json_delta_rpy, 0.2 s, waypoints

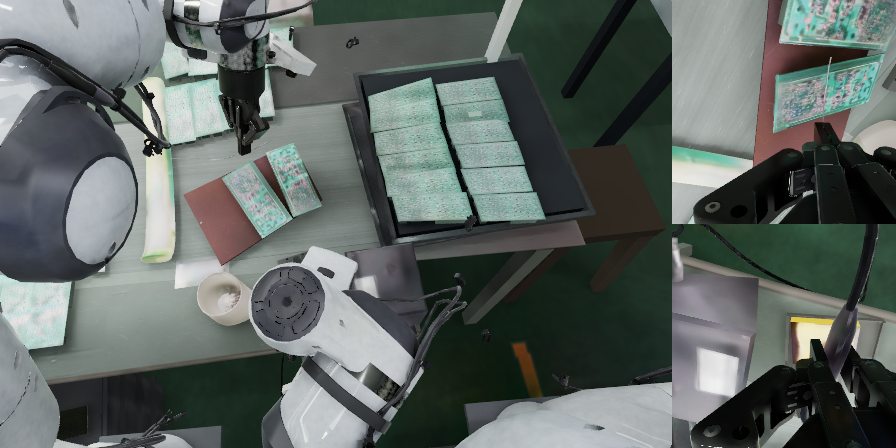R 196 26 114, 16 -7 -99, -27 96 -11, 16. L 529 141 154, -32 13 -94, -81 -56 20, 0. Camera 16 18 850, 44 -4 -90, -9 -100 0

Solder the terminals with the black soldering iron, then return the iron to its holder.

{"right": {"position": {"x": 10.2, "y": 3.9, "z": -5.9}, "rotation": {"roll": -0.1, "pitch": 0.0, "yaw": 0.0}, "grip": 0.00}, "left": {"rotation": {"roll": 0.1, "pitch": 0.0, "yaw": 0.0}}}
